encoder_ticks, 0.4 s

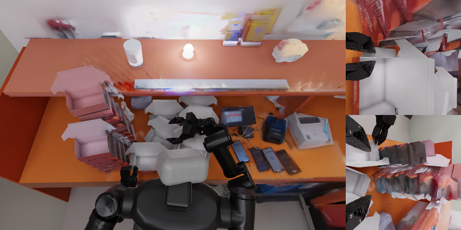R joints -31 -18 28 -125 1 59 70, 410 81 310, 6 87 -49, 100 -4 5, 92. L joints 61 20 3 -144 25 22 23, 259 270 90, 80 8 -60, 10 -99 0, 16. Camera -101 19 1321, 52 3 -85, 9 -100 2
1695,1847,2372,631,2063,2724,2850,92,2743,2276,2078,406,2335,2297,2308,16

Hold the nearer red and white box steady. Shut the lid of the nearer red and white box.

1514,1897,2630,772,1961,2777,2713,92,2743,2276,2078,406,2335,2297,2308,15
